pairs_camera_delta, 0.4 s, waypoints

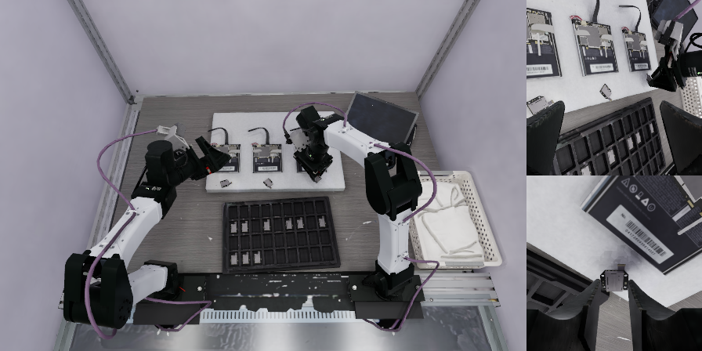R 172 -1 1046, -8 40 91, 73 -60 33, 24. L -133 -45 922, 53 -50 68, 68 -22 -70, 89. Camera 963, -2 -50 -87

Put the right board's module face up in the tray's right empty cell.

R: position x=+1 y=+8 z=+12 rotation rx=-1.8 ry=+1.0 rz=-0.5 grip=-11 | L: position x=+0 y=+0 z=+0
